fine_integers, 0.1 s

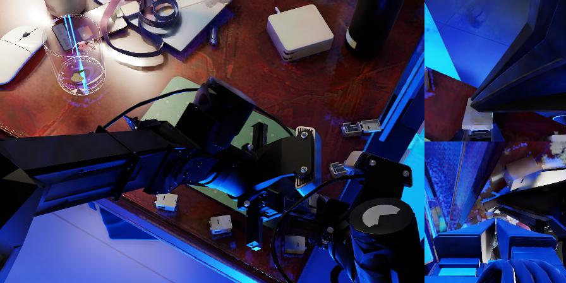R 321 -155 32, 79 21 -57, 4 91 40, 0. L 331 -131 13, -7 -82 -57, -100 8 0, 15. Camera 0 1 704, 52 -2 -85, 1 -100 3
32125,-15506,3182,2746,21932,4357,0,33122,-13104,1323,15590,-16917,8209,1500

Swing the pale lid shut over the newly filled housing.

32306,-15281,2938,2895,21823,4353,0,33162,-13043,1339,15599,-16937,8200,597
